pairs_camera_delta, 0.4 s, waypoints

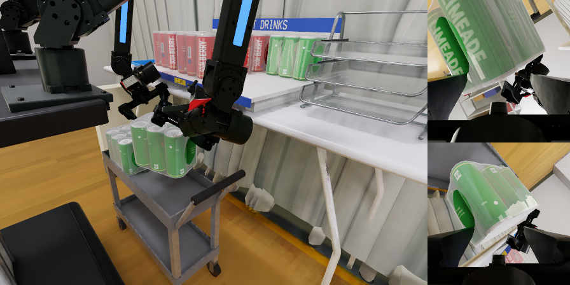R -95 -32 607, -48 8 87, -80 -43 -40, 86. L -189 -88 712, 48 69 -54, 85 -53 7, 86. Camera 205, 2 -89 -45

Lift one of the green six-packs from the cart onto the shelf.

R: position x=-26 y=-44 z=-15 rotation rx=+2.3 ry=-1.8 rz=+6.6 | L: position x=+21 y=-41 z=-30 rotation rx=-0.9 ry=+4.9 rz=-4.7
